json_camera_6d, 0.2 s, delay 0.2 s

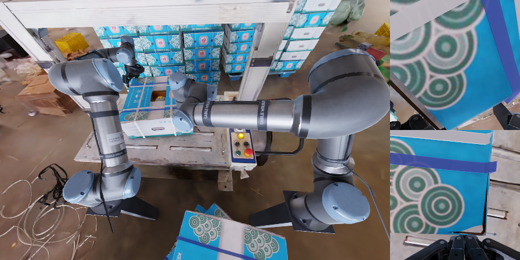R -33 -43 811, 11 51 86, 98 -20 -2, 0. L -483 -347 1062, -24 64 73, -38 63 -68, 88. Camera 757, -4 -60 -80
{"right": {"position": [-0.033, -0.043, 0.811], "rotation": [-0.159, -0.841, 0.518, 0.981, -0.195, -0.016], "gripper": 0.000}, "left": {"position": [-0.483, -0.347, 1.062], "rotation": [0.895, 0.437, -0.092, -0.378, 0.631, -0.677], "gripper": 0.088}}

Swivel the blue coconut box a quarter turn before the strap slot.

{"right": {"position": [-0.026, -0.051, 0.810], "rotation": [-0.176, -0.837, 0.518, 0.978, -0.209, -0.005], "gripper": 0.000}, "left": {"position": [-0.489, -0.344, 1.054], "rotation": [0.900, 0.429, -0.074, -0.358, 0.634, -0.685], "gripper": 0.088}}
